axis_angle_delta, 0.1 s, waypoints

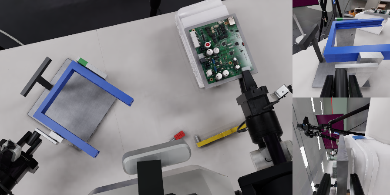R 295 -339 146, 100 8 -1, -1 1 -100, 29. L 257 285 155, 64 -67 -37, -72 -69 0, 22. Camera 124 -9 1177, 17 -4 -98, -23 -97 0

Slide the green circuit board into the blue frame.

right position: 0.1 2.2 0.0; rotation: 0.26 -0.37 0.89 0.9; gripper: 3.0
left position: 0.0 0.0 0.0; rotation: -0.48 0.76 -0.44 0.3; gripper: 0.0
